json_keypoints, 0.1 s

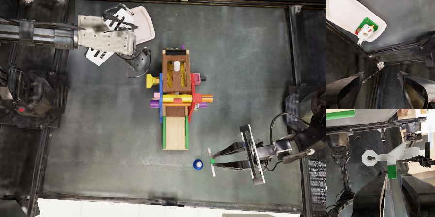R -183 -111 164, -23 92 -31, -97 -20 11, 10. L 148 233 219, 46 50 -73, -83 53 -16, 62. Camera -225 26 863, 25 2 -97, 5 -100 0
{"right": {"points": [-156.3, -221.9, 202.0, -168.8, -108.3, 162.6, -197.9, -114.2, 165.9]}, "left": {"points": [93.4, 172.0, 306.4, 114.3, 254.3, 212.3, 182.5, 210.9, 225.1]}}

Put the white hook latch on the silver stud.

{"right": {"points": [-132.7, -220.6, 193.4, -144.7, -106.4, 157.3, -164.4, -109.7, 158.9]}, "left": {"points": [108.3, 176.9, 314.6, 121.7, 253.2, 214.1, 194.8, 219.3, 232.0]}}
